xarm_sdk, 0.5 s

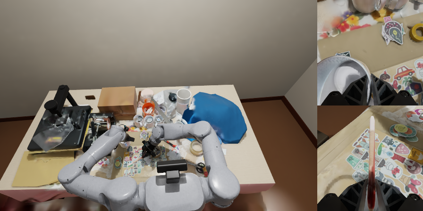R 318 157 72, -33 56 -76, 86 51 0, 10. L 443 262 104, 31 -13 -94, -35 -94 1, 5. Camera -125 46 1214, 62 -2 -79, -8 -100 -3
right.set_servo_cartesian([317.7, 157.2, 72.3, -180.0, -40.2, 120.5])
right.set_gripper_position(103)
left.set_servo_cartesian([442.7, 261.6, 104.4, 179.3, -19.6, -20.2])
left.set_gripper_position(47)

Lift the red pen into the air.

right.set_servo_cartesian([395.1, 95.6, 108.9, -179.7, -62.4, 97.1])
right.set_gripper_position(0)
left.set_servo_cartesian([389.9, 277.8, 69.3, 179.8, -19.6, -20.2])
left.set_gripper_position(0)
